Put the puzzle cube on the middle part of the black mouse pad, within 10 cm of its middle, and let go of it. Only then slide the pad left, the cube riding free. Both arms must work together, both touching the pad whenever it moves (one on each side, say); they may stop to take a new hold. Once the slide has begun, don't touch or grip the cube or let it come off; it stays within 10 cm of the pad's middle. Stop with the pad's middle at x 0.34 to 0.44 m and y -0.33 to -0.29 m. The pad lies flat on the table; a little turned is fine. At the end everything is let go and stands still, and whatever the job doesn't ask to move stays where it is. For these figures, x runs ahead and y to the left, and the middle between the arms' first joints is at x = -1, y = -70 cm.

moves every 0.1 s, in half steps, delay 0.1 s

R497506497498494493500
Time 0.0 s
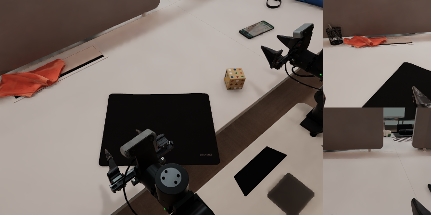C551 R592628428435500576576502565088 L477631332436507576577502564088

R494510498495488488500
R487518494490476475500
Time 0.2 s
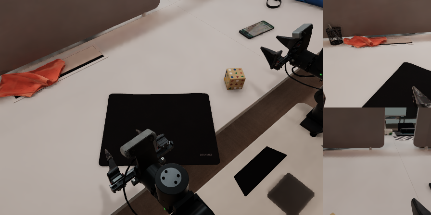C551 R591629428433502574574501567088 L477631332436507576577502564088

R481522489489466467500
R477530483487456460500
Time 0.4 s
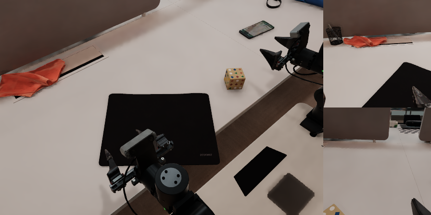C551 R591631428429511569570498572088 L477631332436507576577502564088

R476534482487452457500
R476534482485450456500
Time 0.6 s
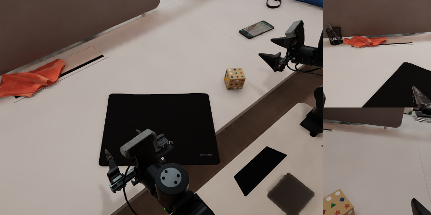C551 R589634427423525559560494580088 L477631332436507576577502564088

R476534482487452457500
R477534480487452457500
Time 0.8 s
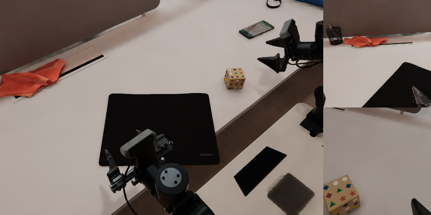C551 R587637426420539546546491588088 L477631332436507576577502564088

R480536483487452454500
R480534483485452456500
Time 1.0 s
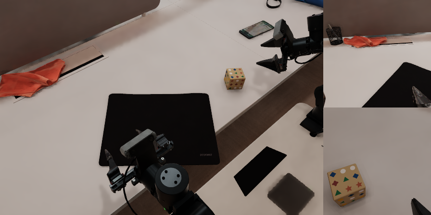C551 R585640426421553532532490594088 L477631332436507576577502564088

R482536482485452456500
R486534483485456459500
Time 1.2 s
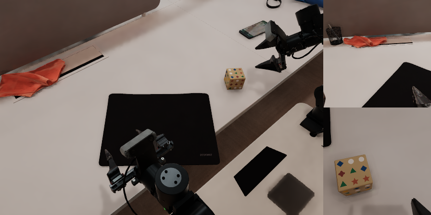C551 R583644425426565517517492598088 L477631332436507576577502564088

R489532485487460460500
R490526487491470471500
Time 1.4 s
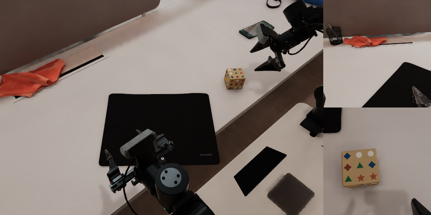C551 R581647424434575505502496600088 L477631332436507576577502564088

R492522488493480481500
R497512492495490490500
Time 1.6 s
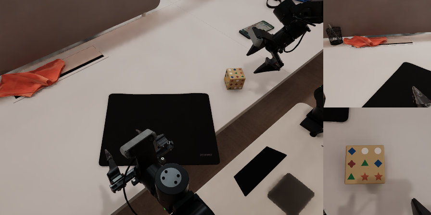C551 R580649423441580497493499600088 L477631332436507576577502564088

R500504494498496496500
R501498496
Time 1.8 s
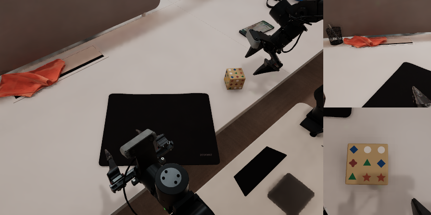C551 R580650423443582495491500600088 L477631332436507576577502564088

R501498496
R501498496
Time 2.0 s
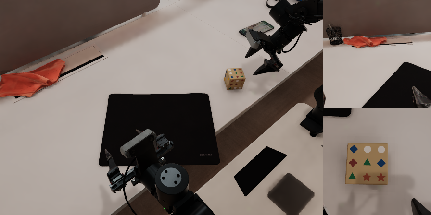C551 R580650423443582495491500600088 L477631332436507576577502564088

R501498496
R501498496
hold
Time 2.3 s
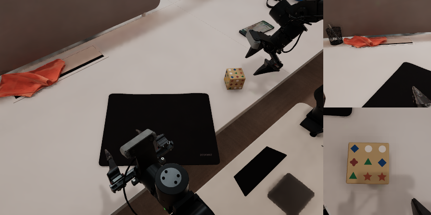C551 R580650423443582495491500600088 L477631332436507576577502564088

hold
hold
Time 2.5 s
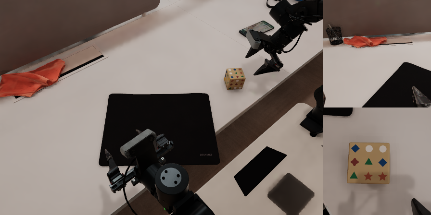C551 R580650423443582494491500600088 L477631332436507576577502564088

hold
R489512498
R480528496
R467550498500504500500
